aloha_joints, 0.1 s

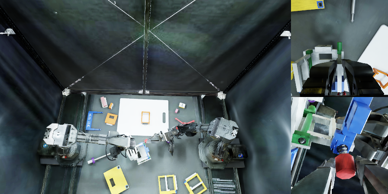R joints -28 12 49 -55 -65 -85, 42 -28 144, -38 92 -14, -34 1 94, 20. L joints -1 9 9 2 67 154, 2 59 131, 3 -7 -100, 92 40 0, 9. Camera -177 10 1254, 42 -2 -91, 2 -100 3
[-0.014, 0.157, 0.159, 0.037, 1.173, 2.686, 0.14, -0.483, 0.204, 0.856, -0.960, -1.129, -1.487, 0.32]

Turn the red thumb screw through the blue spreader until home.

[-0.013, 0.150, 0.159, 0.044, 1.165, 2.686, 0.00, -0.458, 0.188, 0.851, -0.968, -1.112, -1.028, 0.27]
